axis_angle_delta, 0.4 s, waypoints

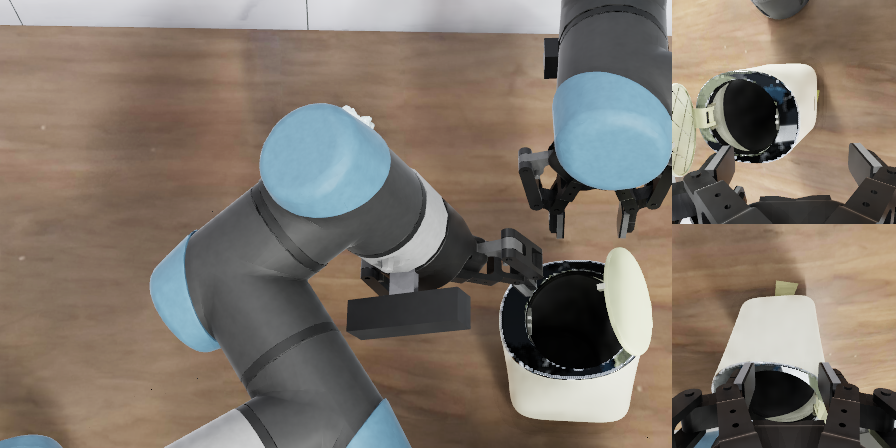R 312 -261 249, -32 -10 -94, -18 -97 16, 48. L 253 -140 265, -8 -48 -88, 15 86 -48, 85. Camera -5 18 1087, 38 -5 -92, -12 -99 0

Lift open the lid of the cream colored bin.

right position: 0.9 0.3 1.8; rotation: -0.41 -0.45 0.79 0.3; gripper: 8.5
left position: 0.1 0.9 2.0; gripper: 8.5
